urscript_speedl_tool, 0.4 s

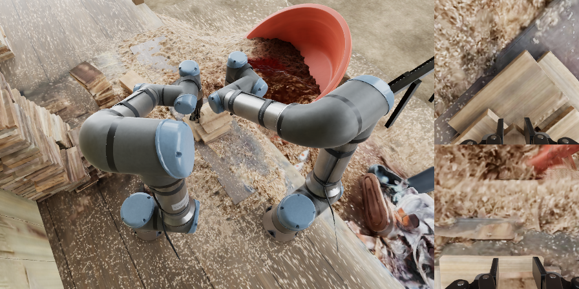R 81 912 693, -3 100 -1, 56 0 -83, 41. L -75 910 639, 5 100 -1, 18 1 98, 27. Camera 984, 2 88 48, 100 -2 0

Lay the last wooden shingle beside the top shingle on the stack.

speedl(in_tool([-0.011, -0.055, 0.003, -0.01, -0.01, 0.02]), a=5) # right
rq_move(135) # right
speedl(in_tool([0.048, 0.034, -0.001, 0.00, -0.01, 0.04]), a=5) # left
rq_move(255) # left
